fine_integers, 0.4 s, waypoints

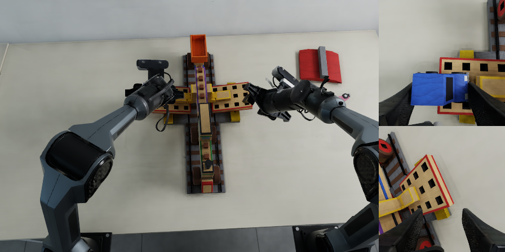R 399 -173 80, 40 34 -85, -40 -77 -50, 58. L 443 132 86, 50 15 -85, 3 -99 -16, 72. Camera -25 34 827, 43 -1 -90, -3 -100 0
39927,-17325,7967,-25577,6916,-4288,5761,44292,13230,8645,-28740,198,-7792,7178

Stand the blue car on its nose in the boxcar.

39926,-17329,7954,-25576,6922,-4286,5832,44329,12657,8518,-28747,426,-7866,3115
